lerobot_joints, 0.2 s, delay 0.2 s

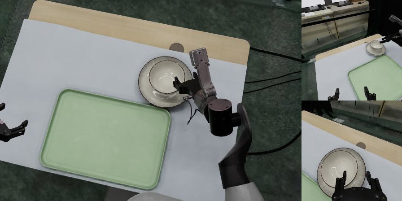R joints 13 -3 -24 -79 2 46 6, 512 21 91, 60 39 -70, 49 -87 -7, 54. L joints 53 24 -57 -118 -22 24 -59, 254 443 248, 74 -30 -60, -39 -92 -3, 71. Camera 103 43 1183, 28 6 -96, 22 -98 0
{"right_j1.pos": 13.0, "right_j2.pos": -2.8, "right_j3.pos": -24.0, "right_j4.pos": -79.2, "right_j5.pos": 2.3, "right_j6.pos": 46.1, "right_j7.pos": 6.3, "right_grip.pos": 77, "left_j1.pos": 53.4, "left_j2.pos": 24.2, "left_j3.pos": -57.5, "left_j4.pos": -117.9, "left_j5.pos": -21.9, "left_j6.pos": 23.7, "left_j7.pos": -58.8, "left_grip.pos": 100}

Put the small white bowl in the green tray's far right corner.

{"right_j1.pos": 20.0, "right_j2.pos": -3.3, "right_j3.pos": -27.9, "right_j4.pos": -65.5, "right_j5.pos": 8.4, "right_j6.pos": 38.4, "right_j7.pos": 2.7, "right_grip.pos": 47, "left_j1.pos": 53.4, "left_j2.pos": 24.2, "left_j3.pos": -57.5, "left_j4.pos": -117.9, "left_j5.pos": -21.9, "left_j6.pos": 23.7, "left_j7.pos": -58.8, "left_grip.pos": 100}
